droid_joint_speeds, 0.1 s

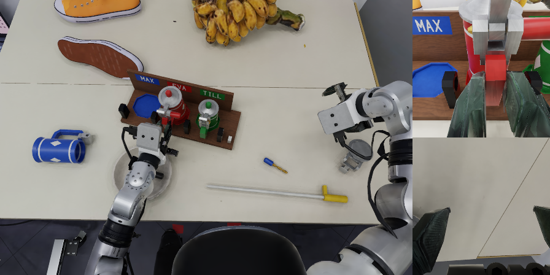R joints -75 -69 50 47 -7 -36 72, 370 -289 127, 38 12 -92, 84 38 40, 81. L joints -18 31 -12 -14 -33 25 6, 382 117 79, 93 -30 -19, -31 -95 0, 14. Camera 79 30 678, 39 -2 -92, -5 -100 0

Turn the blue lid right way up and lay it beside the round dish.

[0.01, -0.08, 0.07, 0.04, -0.18, -0.32, -0.05, 0.00, 0.00, 0.01, 0.00, 0.00, 0.00, 0.00, 0.00, 1.00]
